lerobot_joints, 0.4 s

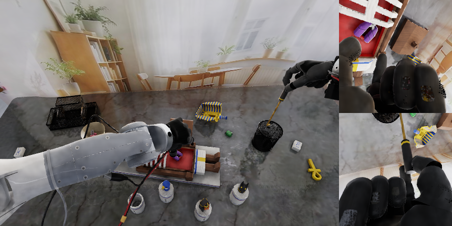R joints -20 -23 16 -71 9 0 28, 588 -393 272, 9 72 -68, -86 40 31, 12, tips -7 -140 212, 3 -150 192, -6 -114 116, 1 -118 100, 4 -112 83. L joints 35 -63 -5 -87 61 2 -23, 474 -38 95, -8 1 -100, 81 -57 -7, 39, tips -21 144 197, -12 186 191, -14 134 98, -5 130 90, 3 129 80. Camera 93 -19 711, 66 1 -75, -1 -100 -2
{"right_j1.pos": -19.7, "right_j2.pos": -23.0, "right_j3.pos": 16.4, "right_j4.pos": -71.0, "right_j5.pos": 8.7, "right_j6.pos": 0.1, "right_j7.pos": 27.7, "right_grip.pos": 12, "right_thumb_x.pos": -7.1, "right_thumb_y.pos": -140.1, "right_thumb_z.pos": 212.1, "right_index_x.pos": 3.0, "right_index_y.pos": -149.8, "right_index_z.pos": 191.8, "right_middle_x.pos": -6.1, "right_middle_y.pos": -114.4, "right_middle_z.pos": 115.8, "right_ring_x.pos": 1.1, "right_ring_y.pos": -117.7, "right_ring_z.pos": 99.8, "right_little_x.pos": 4.0, "right_little_y.pos": -112.4, "right_little_z.pos": 83.0, "left_j1.pos": 35.4, "left_j2.pos": -63.5, "left_j3.pos": -5.5, "left_j4.pos": -87.1, "left_j5.pos": 60.7, "left_j6.pos": 1.7, "left_j7.pos": -22.8, "left_grip.pos": 42, "left_thumb_x.pos": -20.9, "left_thumb_y.pos": 144.2, "left_thumb_z.pos": 197.1, "left_index_x.pos": -11.5, "left_index_y.pos": 185.6, "left_index_z.pos": 190.7, "left_middle_x.pos": -13.6, "left_middle_y.pos": 134.2, "left_middle_z.pos": 98.0, "left_ring_x.pos": -4.9, "left_ring_y.pos": 129.6, "left_ring_z.pos": 90.4, "left_little_x.pos": 3.1, "left_little_y.pos": 128.5, "left_little_z.pos": 80.1}

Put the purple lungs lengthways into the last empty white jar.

{"right_j1.pos": -18.3, "right_j2.pos": -25.0, "right_j3.pos": 16.0, "right_j4.pos": -66.7, "right_j5.pos": 7.3, "right_j6.pos": 0.0, "right_j7.pos": 30.5, "right_grip.pos": 0, "right_thumb_x.pos": -7.3, "right_thumb_y.pos": -140.0, "right_thumb_z.pos": 212.2, "right_index_x.pos": 2.9, "right_index_y.pos": -150.2, "right_index_z.pos": 192.0, "right_middle_x.pos": -5.9, "right_middle_y.pos": -114.4, "right_middle_z.pos": 116.0, "right_ring_x.pos": 1.0, "right_ring_y.pos": -117.7, "right_ring_z.pos": 99.8, "right_little_x.pos": 3.9, "right_little_y.pos": -112.5, "right_little_z.pos": 82.9, "left_j1.pos": 36.3, "left_j2.pos": -64.3, "left_j3.pos": -4.2, "left_j4.pos": -86.5, "left_j5.pos": 63.2, "left_j6.pos": 3.8, "left_j7.pos": -22.4, "left_grip.pos": 45, "left_thumb_x.pos": -20.7, "left_thumb_y.pos": 144.4, "left_thumb_z.pos": 197.1, "left_index_x.pos": -11.4, "left_index_y.pos": 185.4, "left_index_z.pos": 190.7, "left_middle_x.pos": -13.5, "left_middle_y.pos": 134.2, "left_middle_z.pos": 98.1, "left_ring_x.pos": -4.9, "left_ring_y.pos": 129.6, "left_ring_z.pos": 90.4, "left_little_x.pos": 3.1, "left_little_y.pos": 128.5, "left_little_z.pos": 80.1}
